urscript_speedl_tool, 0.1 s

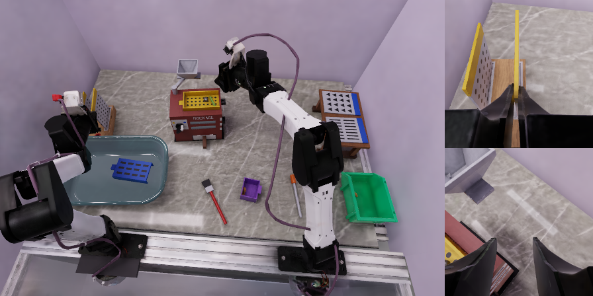R 1 650 658, -66 29 70, 73 3 68, 39. L -441 698 534, -9 15 98, 100 -1 10, 4. Camera 849, 1 87 50, 100 -1 0

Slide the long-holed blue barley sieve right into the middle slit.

speedl(in_tool([-0.020, 0.084, -0.115, -0.30, -0.06, 0.13]), a=5) # right
rq_move(136) # right
speedl(in_tool([0.003, -0.005, 0.012, 0.00, -0.10, 0.00]), a=5) # left
rq_move(255) # left
